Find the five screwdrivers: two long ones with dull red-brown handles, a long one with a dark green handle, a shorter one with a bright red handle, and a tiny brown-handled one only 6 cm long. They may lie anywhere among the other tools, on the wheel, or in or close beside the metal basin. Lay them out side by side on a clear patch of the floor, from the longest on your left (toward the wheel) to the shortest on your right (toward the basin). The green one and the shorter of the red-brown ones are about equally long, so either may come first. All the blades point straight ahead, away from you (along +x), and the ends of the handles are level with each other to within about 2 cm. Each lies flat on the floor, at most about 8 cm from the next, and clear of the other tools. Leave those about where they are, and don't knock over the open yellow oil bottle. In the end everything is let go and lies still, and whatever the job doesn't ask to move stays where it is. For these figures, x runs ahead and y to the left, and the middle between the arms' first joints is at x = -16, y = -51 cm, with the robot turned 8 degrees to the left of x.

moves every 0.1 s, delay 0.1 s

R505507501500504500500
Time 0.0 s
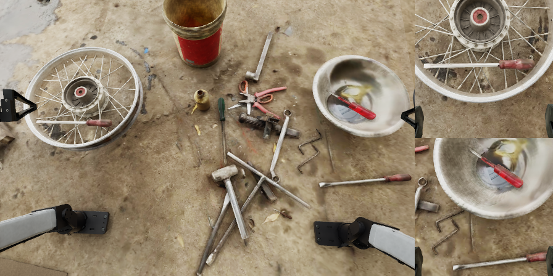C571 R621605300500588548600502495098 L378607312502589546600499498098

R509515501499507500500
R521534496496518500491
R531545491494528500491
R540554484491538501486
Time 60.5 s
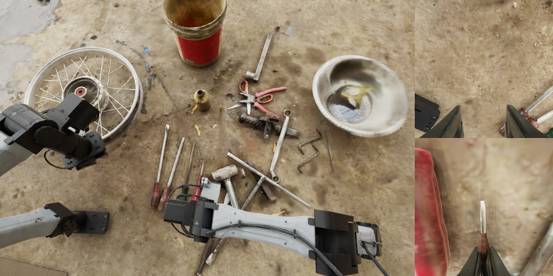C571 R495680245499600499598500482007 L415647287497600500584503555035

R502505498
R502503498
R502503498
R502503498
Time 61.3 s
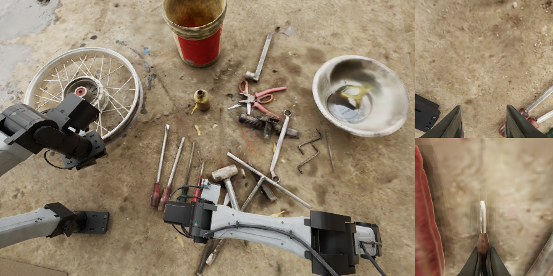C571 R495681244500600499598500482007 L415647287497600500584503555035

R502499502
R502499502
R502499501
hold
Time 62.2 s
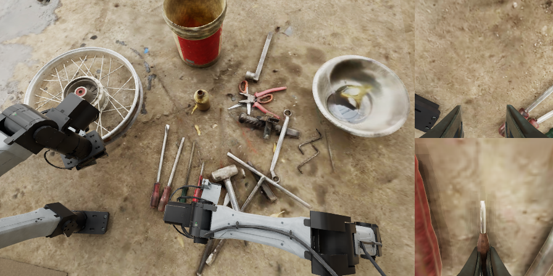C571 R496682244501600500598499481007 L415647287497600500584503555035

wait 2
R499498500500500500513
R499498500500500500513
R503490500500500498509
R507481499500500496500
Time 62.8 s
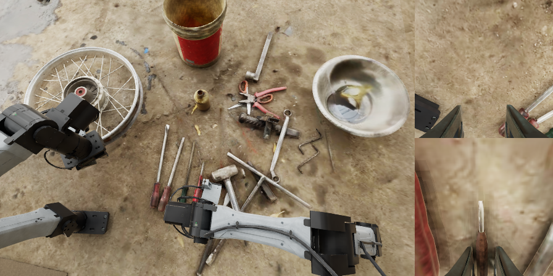C571 R497682244503600500598497481019 L415647287497600500584503555035

R508457500500500497500
R508437501
R520421506500502502500
R534409510500504504500
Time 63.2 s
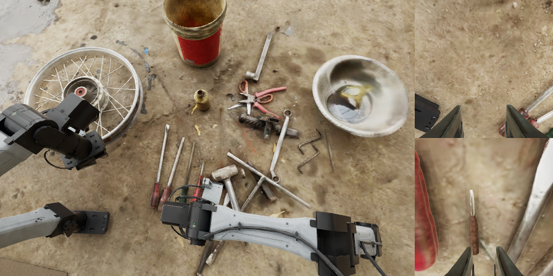C571 R498671244506600499598494482019 L415647287497600500584503555035

R558418517501508505506
R576435523500511505506
R590465525500514502506
R588483526499516502500
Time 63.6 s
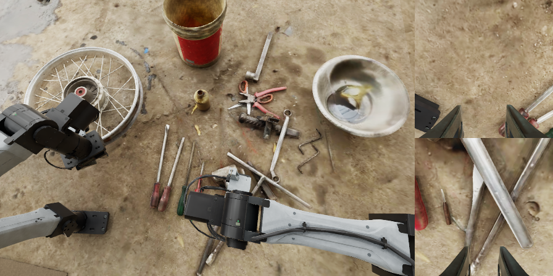C571 R521648250503600500596497472025 L415647287497600500584503555035

R575493521500516503500
R563495518500515504500
R540495513501511505500
R525495509501508505500
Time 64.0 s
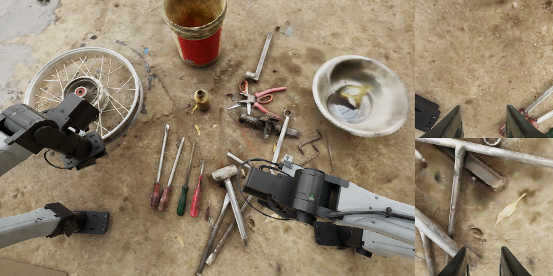C571 R547647256505600498589495455027 L415647287497600500584503555035

R508496505501504505500
R500498503500501504500
R496497502501500504500
R496497502501500505500
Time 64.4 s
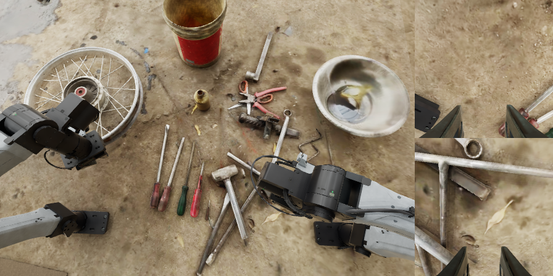C571 R549647256504600498588496453027 L415647287497600500584503555035

R496497502501501504500
R496497502500501504500
R496496502500500504500
R497497501500500503500
R497497500
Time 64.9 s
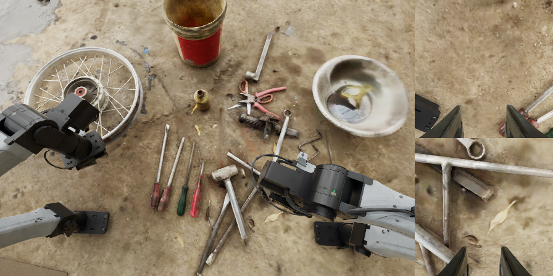C571 R549647257502600499588498452027 L415647287497600500584503555035

R498499499
hold
hold
hold
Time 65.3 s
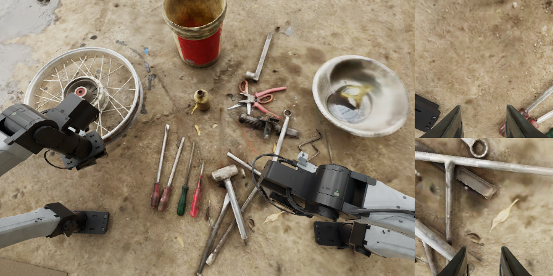C571 R548646257501600499588499452027 L415647287497600500584503555035

hold
hold
hold
hold
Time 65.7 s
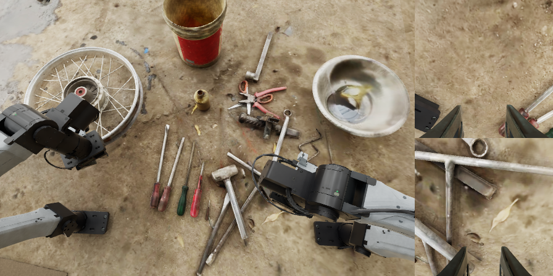C571 R548646257501600499588499452027 L415647287497600500584503555035

hold
hold
hold
hold
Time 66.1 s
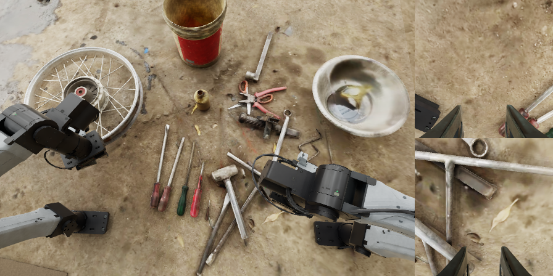C571 R548646257501600499588499452027 L415647287497600500584503555035

hold
hold
hold
hold
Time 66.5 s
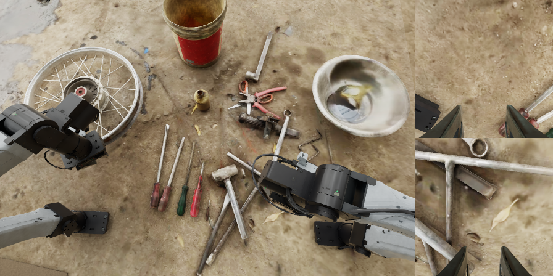C571 R548646257501600499588499452027 L415647287497600500584503555035

done
